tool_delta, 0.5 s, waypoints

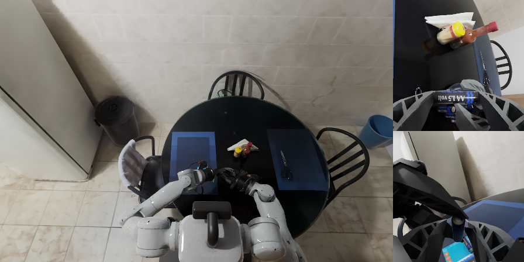R 156 1199 530, -83 2 56, 54 28 79, 28. L 145 1197 533, 75 51 42, 60 -79 -13, 50. Camera 1331, 0 83 56, 100 0 0

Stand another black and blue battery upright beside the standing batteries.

R500502504500500500480 L500500500500500500497
